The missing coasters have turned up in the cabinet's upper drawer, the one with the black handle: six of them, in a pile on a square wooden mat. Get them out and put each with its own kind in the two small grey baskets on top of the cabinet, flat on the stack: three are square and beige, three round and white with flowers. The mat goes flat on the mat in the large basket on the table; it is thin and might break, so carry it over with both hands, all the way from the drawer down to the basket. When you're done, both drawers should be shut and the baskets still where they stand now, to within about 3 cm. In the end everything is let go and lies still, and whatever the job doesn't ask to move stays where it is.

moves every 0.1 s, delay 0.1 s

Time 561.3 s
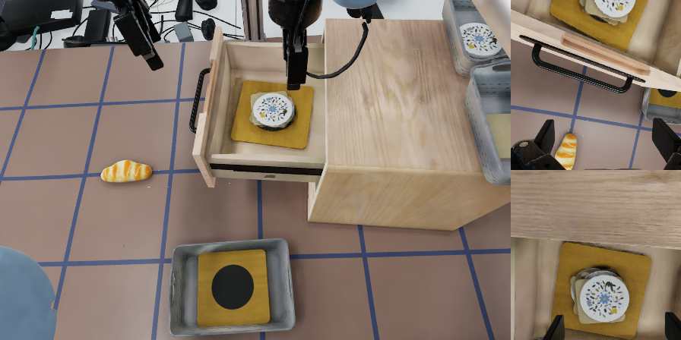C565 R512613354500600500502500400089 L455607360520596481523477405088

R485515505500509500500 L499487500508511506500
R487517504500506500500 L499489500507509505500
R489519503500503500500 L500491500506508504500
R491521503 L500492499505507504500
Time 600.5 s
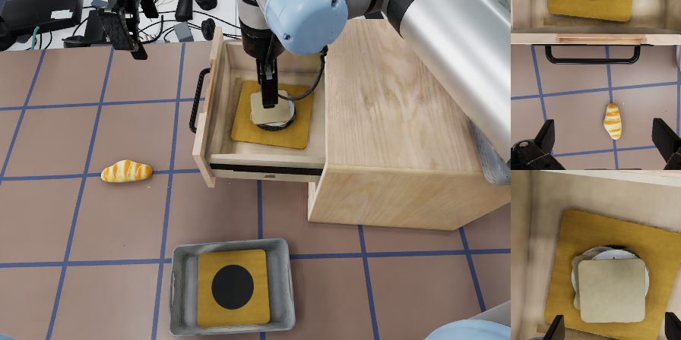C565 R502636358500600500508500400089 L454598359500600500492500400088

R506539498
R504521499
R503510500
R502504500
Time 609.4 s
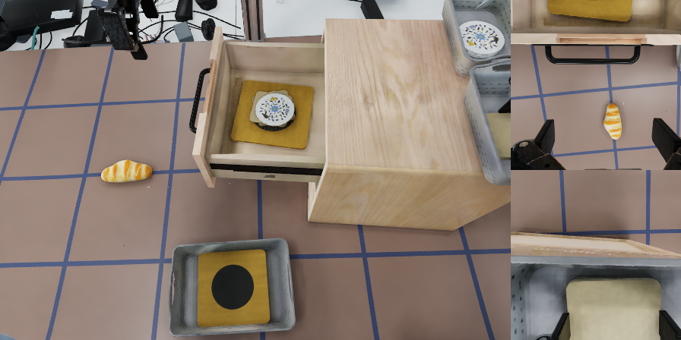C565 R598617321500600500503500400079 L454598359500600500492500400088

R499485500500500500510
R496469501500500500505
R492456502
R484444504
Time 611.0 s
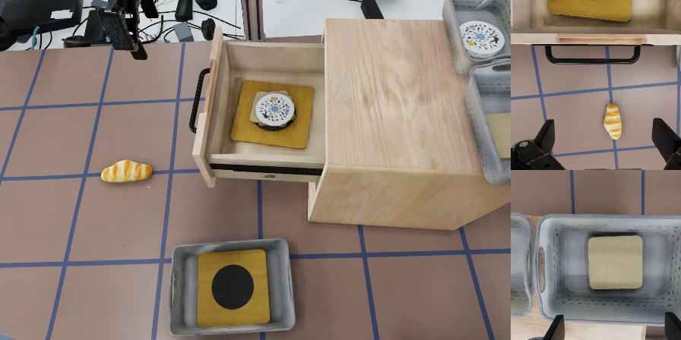C565 R590591324500600500503500400089 L454598359500600500492500400088

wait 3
R496502504
R484507517
R464514536500502500500
R438523556500503500500
R409534571500504500500
R421530559500504500500
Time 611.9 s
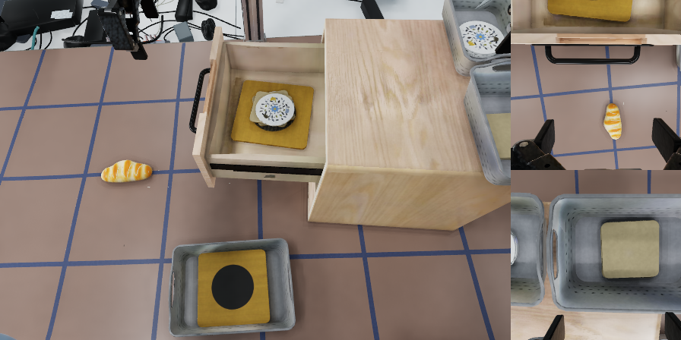C565 R582594331500600500501500400089 L454598359500600500492500400088

R397539563500504500500
R375548560500504500500
R396540547500503500500
R375549543500504500500
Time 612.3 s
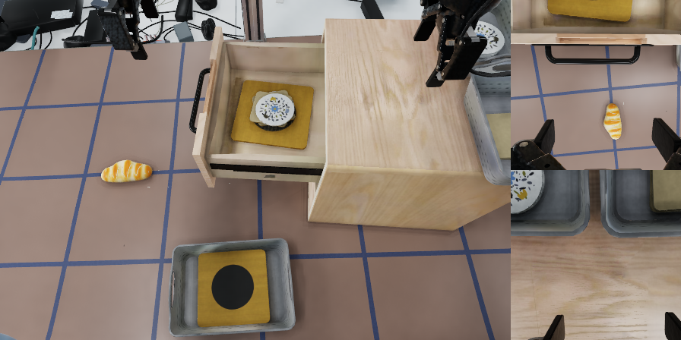C565 R555604348500600500498500400089 L454598359500600500492500400088

R406537528
R389545523500503500500
R381549517500503500500
R404540511
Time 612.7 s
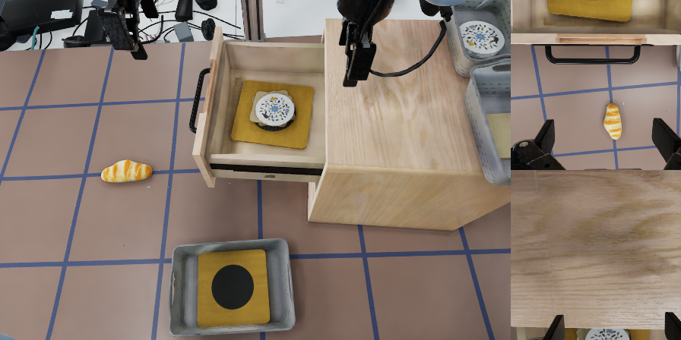C565 R533613355500600500495500400089 L454598359500600500492500400088

R407539506500503500500
R427531502
R449522500
R467514500
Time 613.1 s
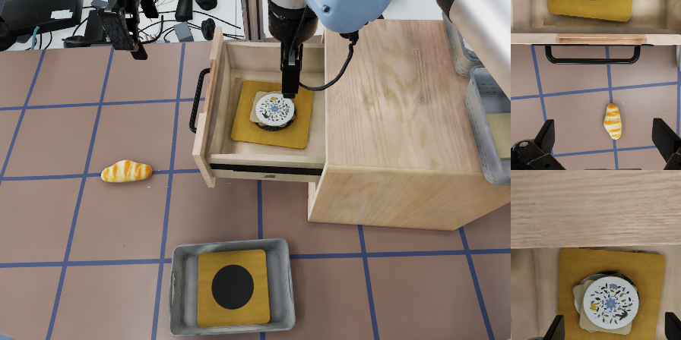C565 R510623357500600499493499400089 L454598359500600500492500400088

R482507500
R491503500
R496501500
R498500500
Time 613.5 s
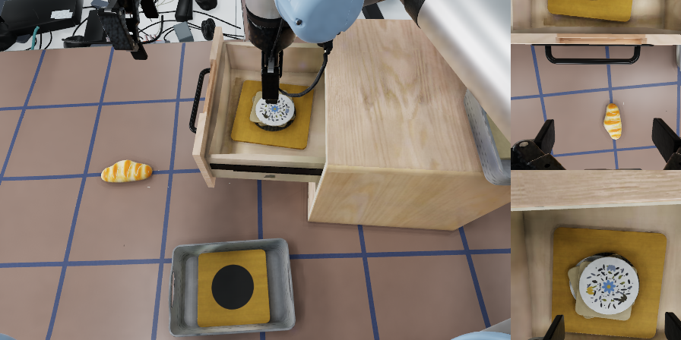C565 R504626357500600499492499400089 L454598359500600500492500400088

hold
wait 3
R502513501
R504543502
R507571501
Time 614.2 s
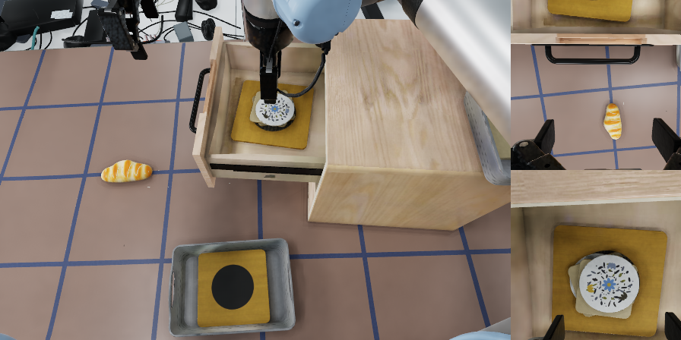C565 R504627357500600500492500400089 L454598359500600500492500400088

R509579499
R508564498
R506543498
R504524498
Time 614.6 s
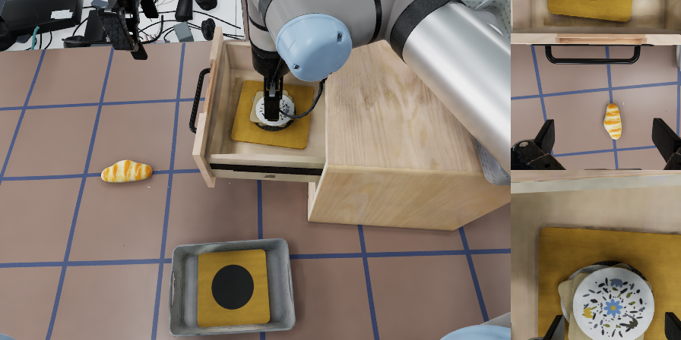C565 R505642357500600500492500400089 L454598359500600500492500400088

R503513499
R502507499
R502504499
R501502500
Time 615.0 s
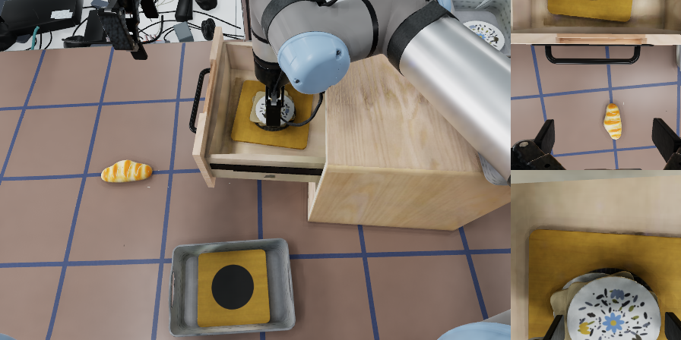C565 R506646357500600500492500400089 L454598359500600500492500400088

hold
hold
hold
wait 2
R500499500500500500487
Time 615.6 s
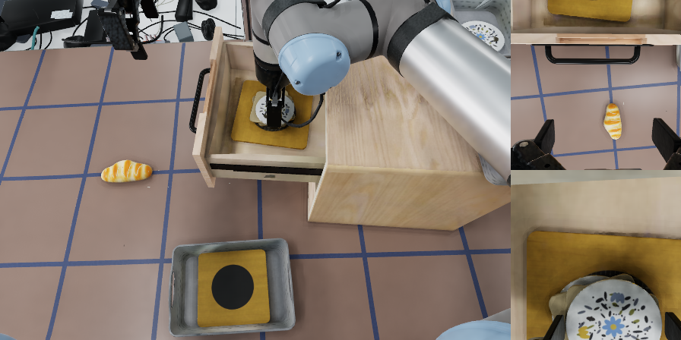C565 R506647357500600499492499400089 L454598359500600500492500400088

R500499500500500500487
R500499500500500500487
hold
R500500500500500500495
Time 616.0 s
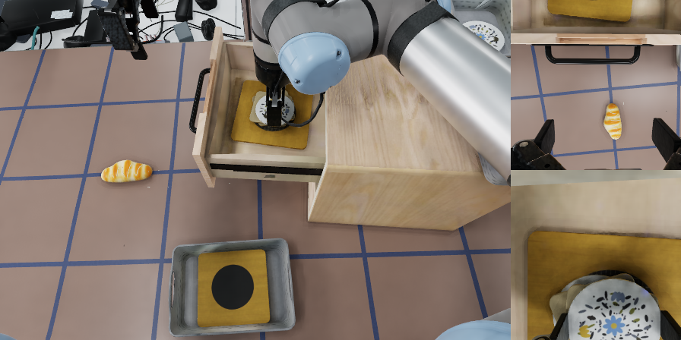C565 R506647357500600499492499400081 L454598359500600500492500400088

R500500500500500500495
R500500500500500500495
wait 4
R500494500
R500487500
R501471500
R502457500
R506439499
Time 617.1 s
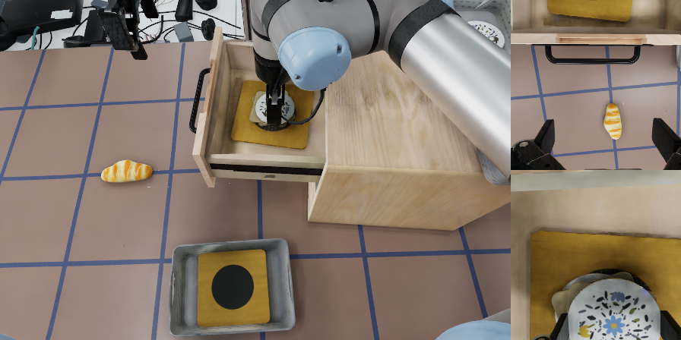C565 R506644357500600499492499400081 L454598359500600500492500400088

R511426499
R515421498
R518419498
R517428498
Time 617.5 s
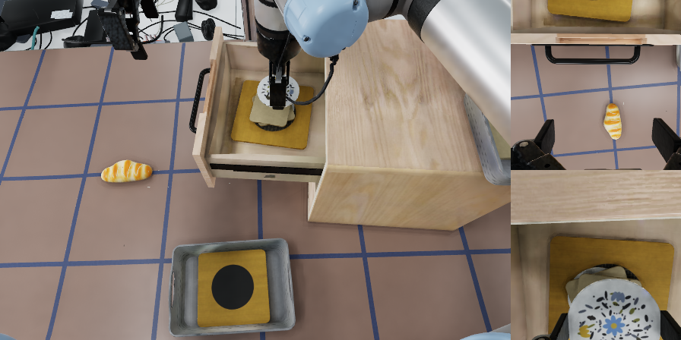C565 R508629357500600499492499400081 L454598359500600500492500400088

R516438498
R511456498
R508471498
R504483499
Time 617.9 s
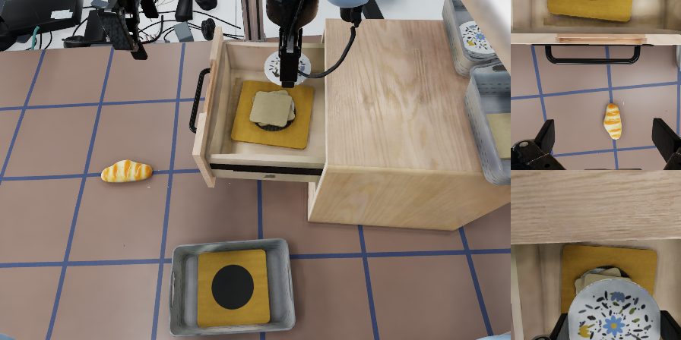C565 R512614357500600499492499400081 L454598359500600500492500400088

R502491499
R501495499
R501496499
R501497499
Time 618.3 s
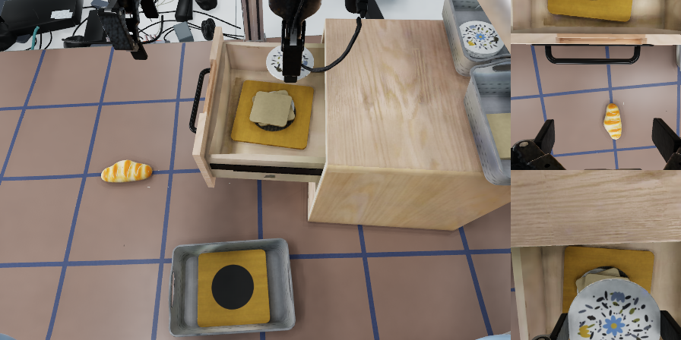C565 R513611356500600499492499400081 L454598359500600500492500400088

hold
hold
hold
hold
